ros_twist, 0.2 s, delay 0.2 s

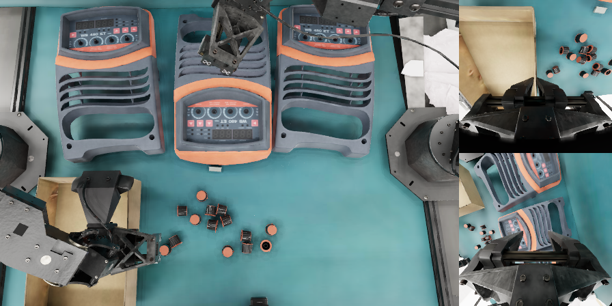R 156 -5 212, 13 35 -93, 95 -33 1, 63. L -177 165 79, -1 -6 -100, 0 -100 6, 2. Camera -128 -12 675, 20 -2 -98, -2 -100 1

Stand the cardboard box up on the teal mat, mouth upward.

right_twist: {linear: {x: 0.000, y: 0.000, z: 0.000}, angular: {x: 0.00, y: 0.00, z: 0.00}}
right_gripper: {position: 0.063}
left_twist: {linear: {x: 0.000, y: 0.009, z: -0.021}, angular: {x: 0.01, y: 0.00, z: -0.02}}
left_gripper: {position: 0.000}
